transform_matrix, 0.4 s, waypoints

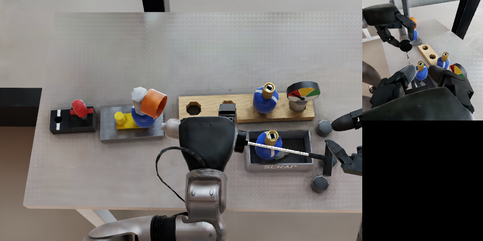R 269 -219 185, 39 82 -42, 90 -43 0, 20, tips -11 69 128, -11 97 125, -47 42 59. L 281 -53 137, 35 -25 -90, 90 -18 40, 34, tips 7 63 125, 9 105 132, 45 42 56. Camera 8 -4 865, 39 4 -92, 2 -100 -3
right matrix: 0.177 0.903 0.391 0.269 0.379 -0.429 0.820 -0.219 0.908 0.003 -0.418 0.185; gripper: 0.020; thumb: -0.011 0.069 0.128; index: -0.011 0.097 0.125; middle: -0.047 0.042 0.059
left matrix: 0.266 0.897 0.354 0.281 0.951 -0.183 -0.250 -0.053 -0.159 0.403 -0.901 0.137; gripper: 0.034; thumb: 0.007 0.063 0.125; index: 0.009 0.105 0.132; middle: 0.045 0.042 0.056

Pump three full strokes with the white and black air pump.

right matrix: 0.177 0.903 0.392 0.269 0.379 -0.430 0.820 -0.219 0.909 0.004 -0.418 0.185; gripper: 0.024
left matrix: 0.488 0.831 0.267 0.284 0.857 -0.398 -0.329 -0.061 -0.167 0.389 -0.906 0.128; gripper: 0.015
